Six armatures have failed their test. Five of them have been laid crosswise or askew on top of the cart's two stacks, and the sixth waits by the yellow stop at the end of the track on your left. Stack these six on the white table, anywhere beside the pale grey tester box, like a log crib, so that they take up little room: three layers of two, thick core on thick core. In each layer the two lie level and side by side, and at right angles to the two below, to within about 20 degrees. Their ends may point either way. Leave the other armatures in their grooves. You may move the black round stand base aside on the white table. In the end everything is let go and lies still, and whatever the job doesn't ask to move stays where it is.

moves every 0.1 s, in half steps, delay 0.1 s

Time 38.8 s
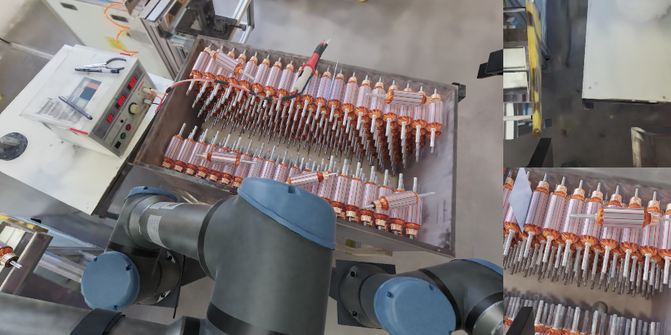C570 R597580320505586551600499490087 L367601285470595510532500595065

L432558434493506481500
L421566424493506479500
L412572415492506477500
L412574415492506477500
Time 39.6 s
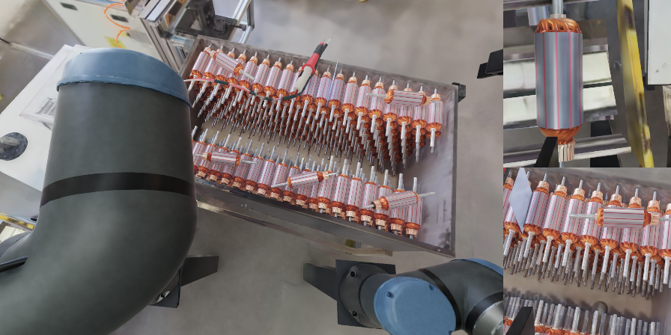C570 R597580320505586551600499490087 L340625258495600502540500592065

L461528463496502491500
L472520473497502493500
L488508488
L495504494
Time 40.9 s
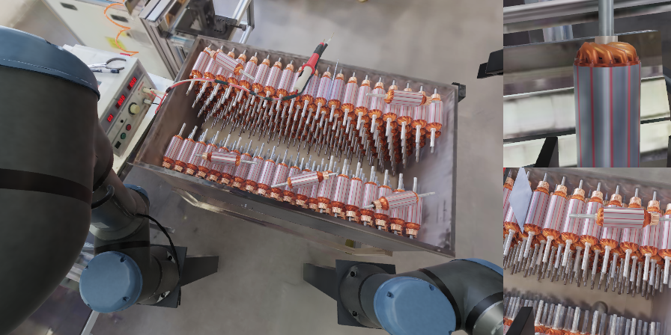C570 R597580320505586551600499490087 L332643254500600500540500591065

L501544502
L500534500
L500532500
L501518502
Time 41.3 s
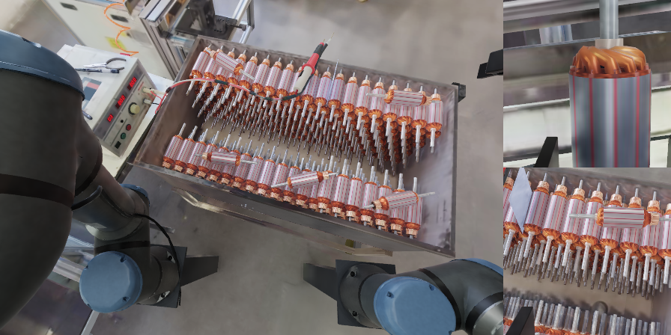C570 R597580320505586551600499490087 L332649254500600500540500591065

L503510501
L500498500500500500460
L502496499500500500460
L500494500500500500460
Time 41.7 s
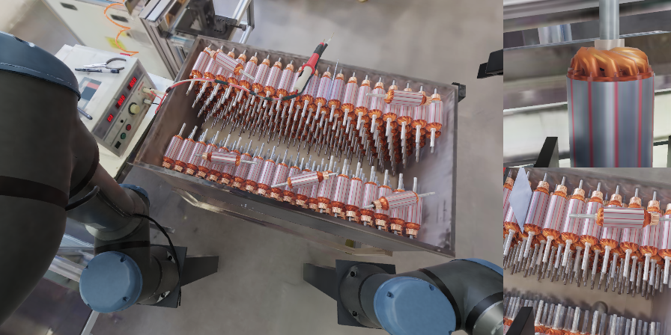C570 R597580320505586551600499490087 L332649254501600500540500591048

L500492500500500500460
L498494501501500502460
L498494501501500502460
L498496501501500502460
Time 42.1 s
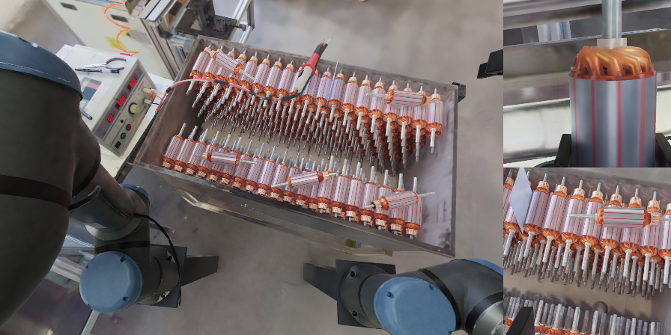C570 R597580320505586551600499490087 L332649254500600500540500591047

hold
hold
L499484498
L498468496
L508444494
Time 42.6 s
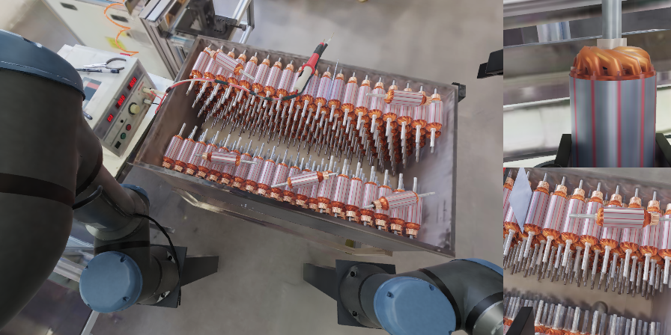C570 R597580320505586551600499490087 L332646254500600500540500591047

L517430494
L539422499499498503490
L553424506500496504490
L559446528500494504490
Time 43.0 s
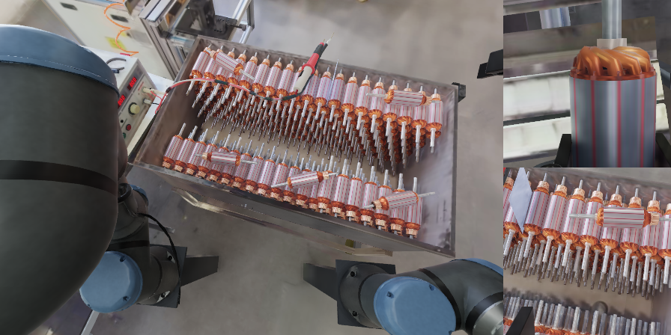C570 R597580320505586551600499490087 L338634254499600500540500592047

L550462547502494504490
L546486587502496504490
L549498612502494504490
L553508634502494504490
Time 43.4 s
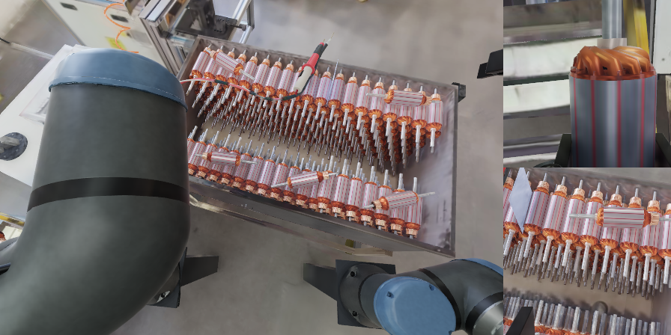C570 R597580320505586551600499490087 L347629266497600501537500593047

L553510639502492504490
L544526625502494504490
L534540608
L515568575499498503490
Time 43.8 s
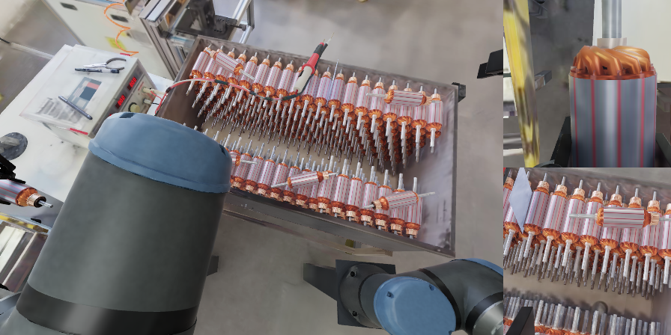C570 R597580320505586551600499490087 L356634291494600502533500595047

L502586556499498503490
L483620530
L472638515
L465648505
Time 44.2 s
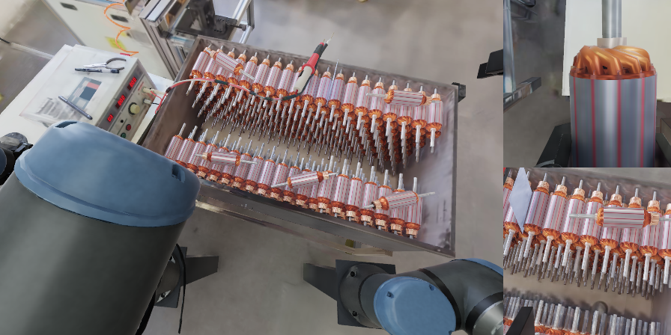C570 R597580320505586551600499490087 L354652297493600502532501595047

L464644503
L473624504
L481608502
L489572501
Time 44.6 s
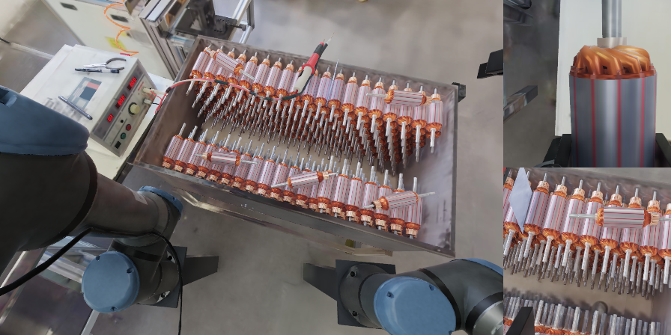C570 R597580320505586551600499490087 L348675297493600501532501595047

L494552501
L498522501
L502512499
hold
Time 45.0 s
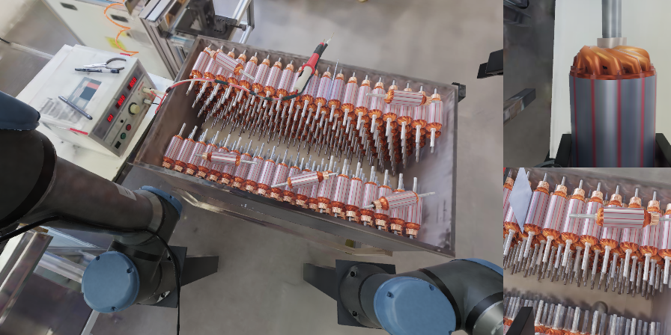C570 R597580320505586551600499490087 L347681297493600501532501595047

hold
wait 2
L488508499501500497490
L479516497500500496490
L472536495499500494490
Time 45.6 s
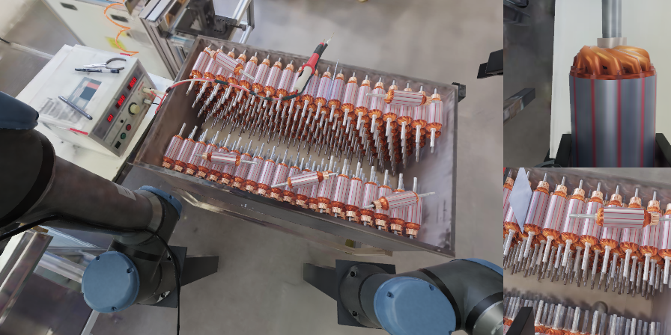C570 R597580320505586551600499490087 L345683297495600502532500595047

L474546496497500495490
L484550499
L491540500
L499530498
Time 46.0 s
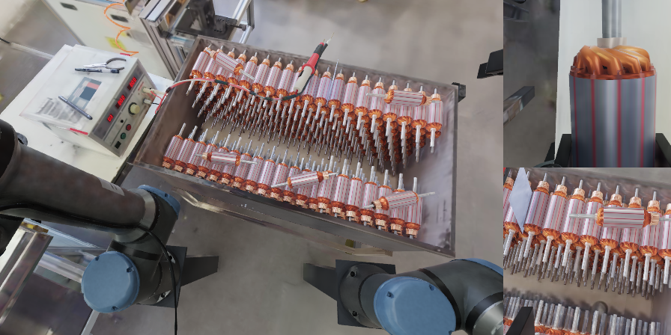C570 R597580320505586551600499490087 L343691297497600501532500595047

L501526497
L502514499
L502508499
L502502499500500500514
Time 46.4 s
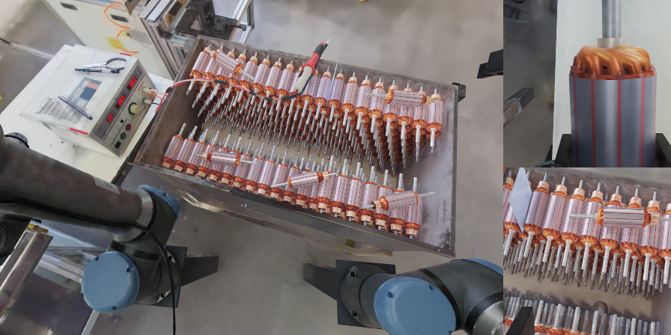C570 R597580320505586551600499490087 L343693297497600501532500595047

L502502499500500500506
L500502500500500500506
hold
hold
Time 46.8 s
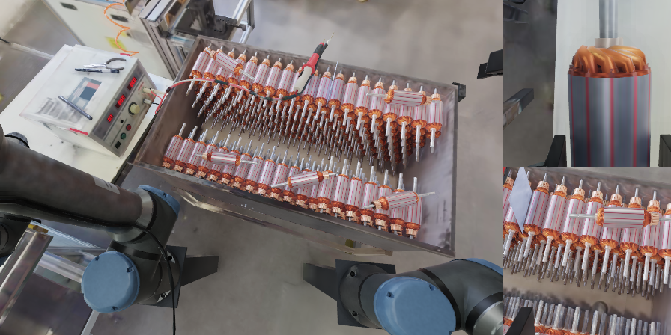C570 R597580320505586551600499490087 L343693297497600501532500595053

hold
hold
L500484500
L502470499
L505440497
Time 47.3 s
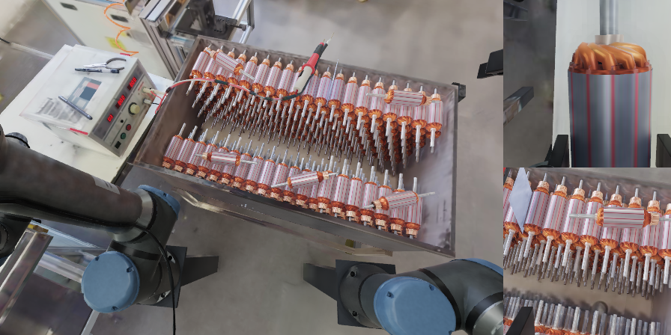C570 R597580320505586551600499490087 L343690296497600501532500595053

L512424497
L535410495
L558410491
L589422497500498500518
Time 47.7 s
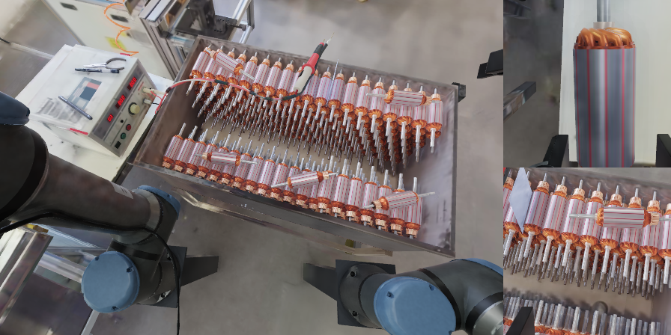C570 R597580320505586551600499490087 L350675295497600501532500595053

L603432503500498500518
L626454521500496500518
L637466530500496500506
L648480540500494500500
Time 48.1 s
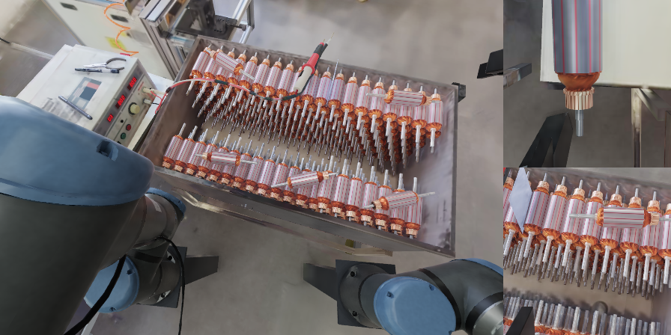C570 R597580320505586551600499490087 L373667299497600501529500596071

L648480540499494498500
L651486541499494498500
L651490541499494498500
L650498543500494500500
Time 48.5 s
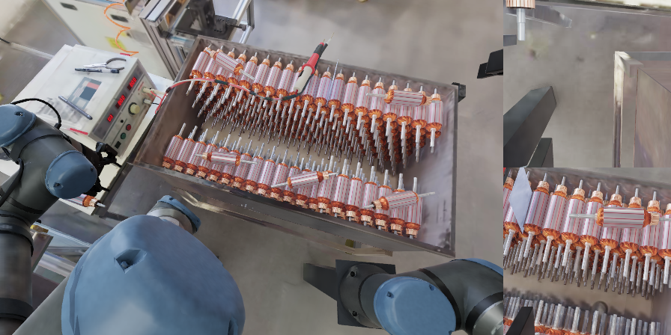C570 R597580320505586551600499490087 L400664307498600500525500597071

L651502545500494500500
L650506548500494500500
L648508549500494500500
L646510550499494498500
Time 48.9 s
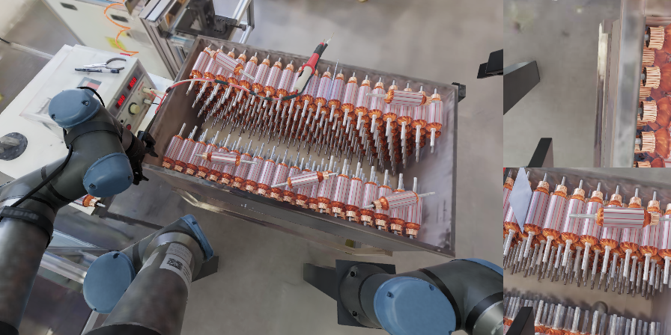C570 R597580320505586551600499490087 L427666315499600500522500598071

L648512549499494498500
L649512551501494497500
L648512549502494499500
L643512547
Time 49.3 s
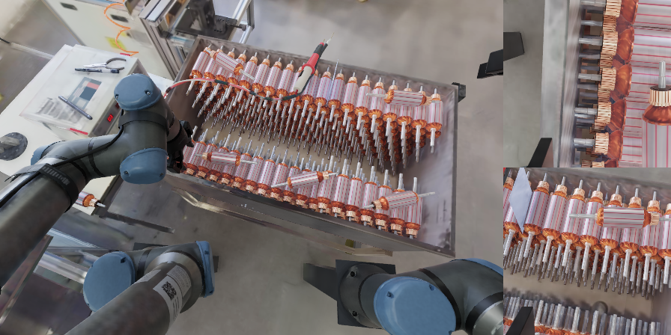C570 R597580320505586551600499490087 L450667323500600500518500598071

L637514545500494500500
L610528538
L585542531
L547564520499498498500
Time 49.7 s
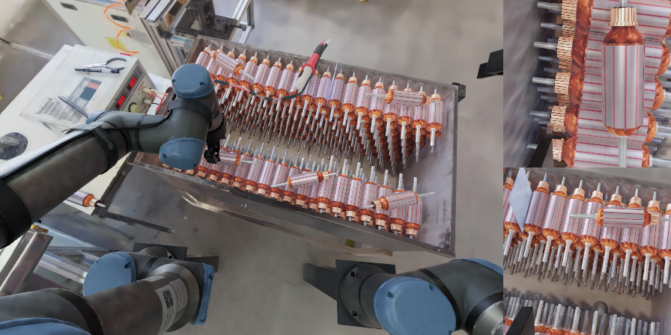C570 R597580320505586551600499490087 L472673330500600500516500599071

L527574516
L505566506
L499548503
L496522500
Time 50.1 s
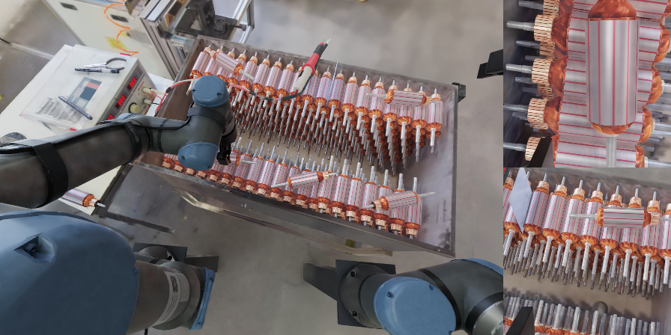C570 R597580320505586551600499490087 L474684332500600500515500599071

L497510499
hold
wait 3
L493508503
L487518506
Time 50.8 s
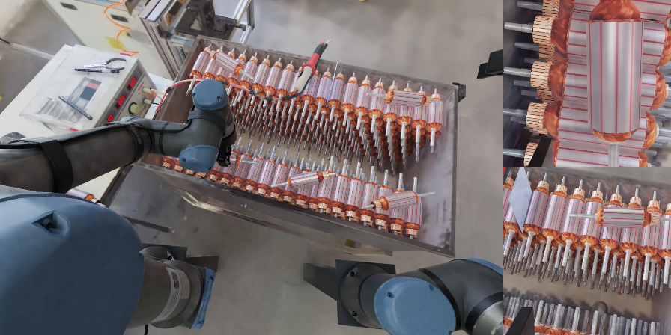C570 R597580320505586551600499490087 L473685332500600500515500599071

L470540512
L460554514
L460568514
L471570509
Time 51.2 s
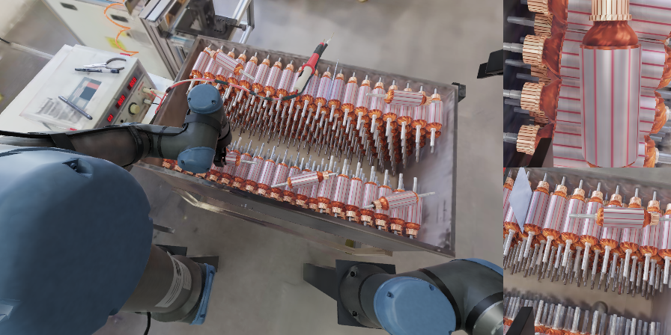C570 R597580320505586551600499490087 L467694335501600500515500599071

L486566504
L494556501
L500542500
L499532498
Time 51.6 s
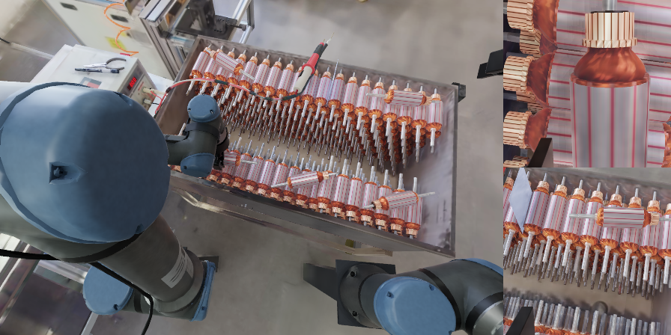C570 R597580320505586551600499490087 L465704335500600500515500599071

L499518498
L499508498
L500498500500500500460
L500496500500500500460
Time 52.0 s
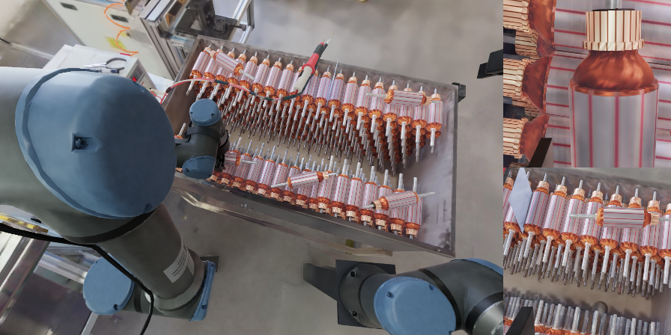C570 R597580320505586551600499490087 L465705335500600500515500599063

L500494500500500500460
L500492500501500502460
L500494500501500502460
L501496502501500502460
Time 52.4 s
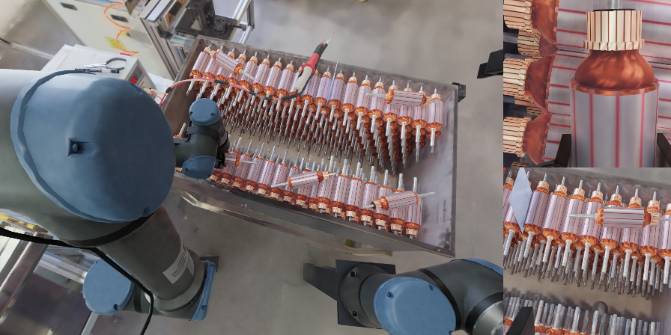C570 R597580320505586551600499490087 L465704335500600500515500599047

L501498502500500500460
hold
hold
hold
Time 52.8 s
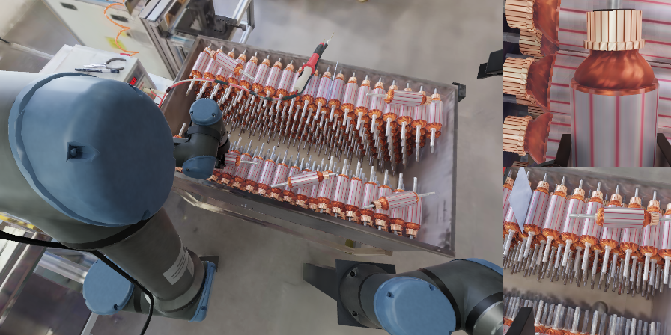C570 R597580320505586551600499490087 L466704335500600500515500599048

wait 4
L500486500
L500470500
L500434500
L500408500
L498376501
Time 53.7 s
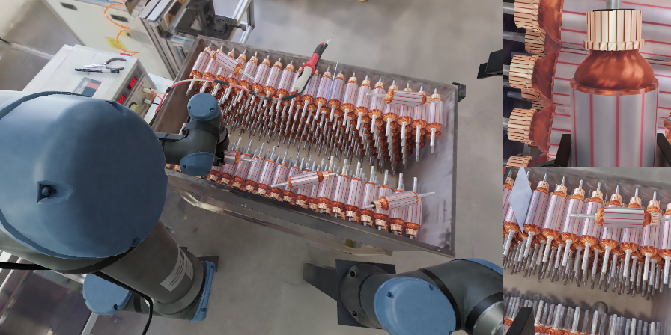C570 R597580320505586551600499490087 L465694335500600500515500599047

L498364501
L484374494
L470394487
L440428470499500498490
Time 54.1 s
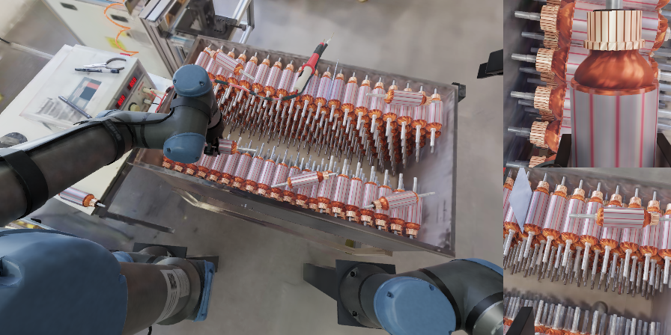C570 R597580320505586551600499490087 L462671333500600500515500599047

L422444463
L392470446501500497490
L375478439501500497490
L363486431
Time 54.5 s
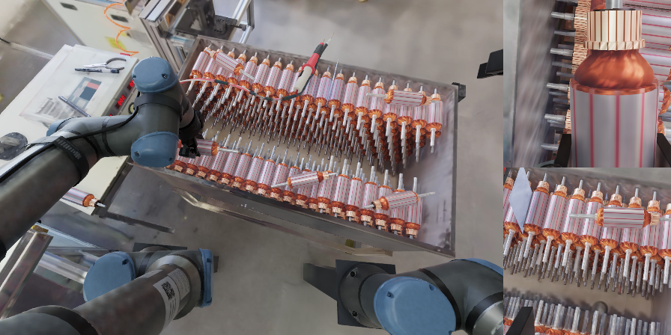C570 R597580320505586551600499490087 L446665325501600500515499599047

L363486433498500496490
L364488435
L363488436498500496490
L359492442
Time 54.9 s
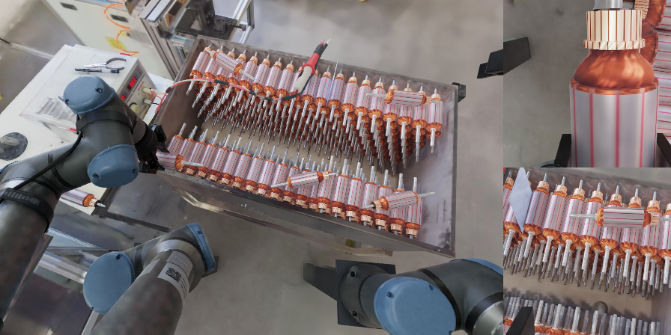C570 R597580320505586551600499490087 L421662314503600500515500599047

L355498448500502496490
L354506464500506496490
L351512474498508496490
L352522493499510498490
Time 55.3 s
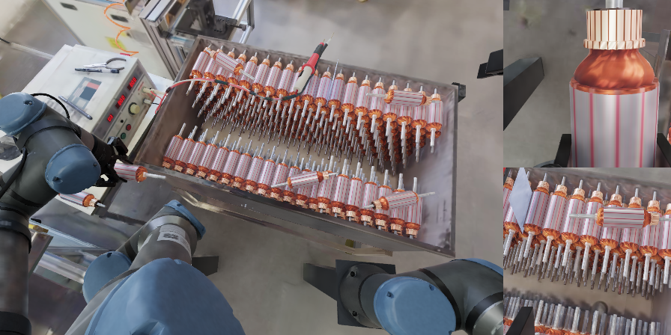C570 R597580320505586551600499490087 L391662306505600499519500598048

L347526502500510500490
L351534516500512500490
L352536522500514500490
L365540522500514500490
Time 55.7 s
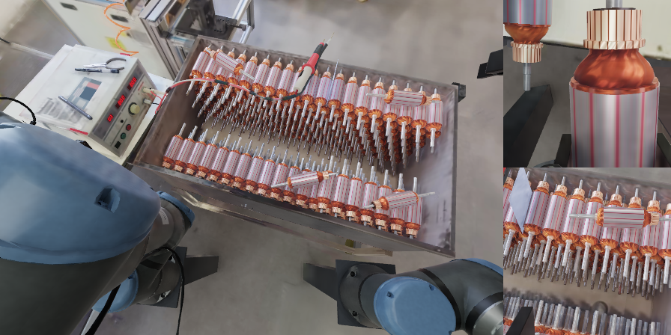C570 R597580320505586551600499490087 L365668309505600499526499597048

L375538520500512500490
L408550516500508500490
L429560513
L466558507
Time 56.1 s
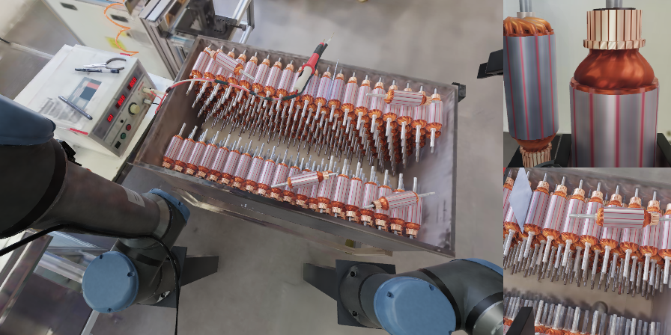C570 R597580320505586551600499490087 L349675312505600499531499595048

L478542506
L495522503
L500512500
L502504499
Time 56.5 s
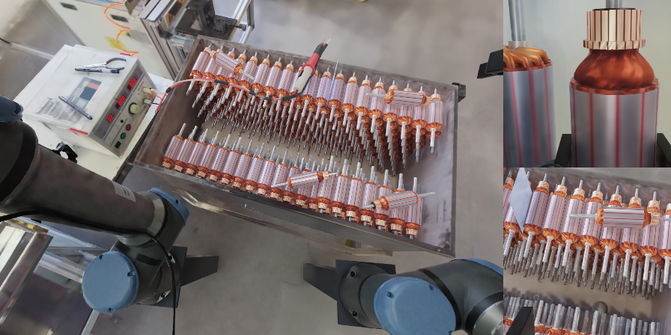C570 R597580320505586551600499490087 L346680312505600499531499595048

L502504499
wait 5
L499512498
L499526498498502501490
L501546497
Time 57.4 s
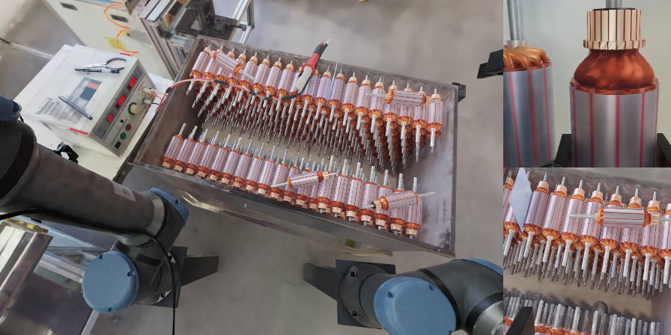C570 R597580320505586551600499490087 L347684312505600499531500595048

L502556499
L502552499
L500538500
L500524500
